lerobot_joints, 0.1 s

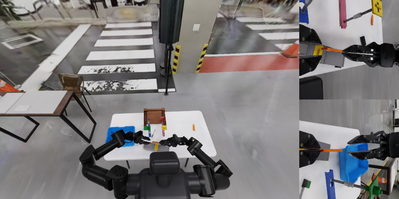R joints -10 -46 34 -109 -20 11 47, 370 -36 178, 12 89 -44, 99 -12 4, 1. L joints -55 66 -76 -114 38 15 -41, 379 79 208, 2 -76 -65, -100 2 -5, 21. Camera -84 47 1376, 65 1 -76, -2 -100 -3
{"right_j1.pos": -9.6, "right_j2.pos": -46.2, "right_j3.pos": 34.0, "right_j4.pos": -108.7, "right_j5.pos": -20.4, "right_j6.pos": 10.5, "right_j7.pos": 47.4, "right_grip.pos": 1, "left_j1.pos": -55.4, "left_j2.pos": 65.5, "left_j3.pos": -76.4, "left_j4.pos": -114.3, "left_j5.pos": 38.0, "left_j6.pos": 15.2, "left_j7.pos": -40.8, "left_grip.pos": 20}

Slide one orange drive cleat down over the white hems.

{"right_j1.pos": -9.6, "right_j2.pos": -46.2, "right_j3.pos": 34.0, "right_j4.pos": -108.7, "right_j5.pos": -20.4, "right_j6.pos": 10.6, "right_j7.pos": 47.4, "right_grip.pos": 0, "left_j1.pos": -55.6, "left_j2.pos": 63.1, "left_j3.pos": -75.1, "left_j4.pos": -111.9, "left_j5.pos": 36.1, "left_j6.pos": 15.1, "left_j7.pos": -45.1, "left_grip.pos": 19}
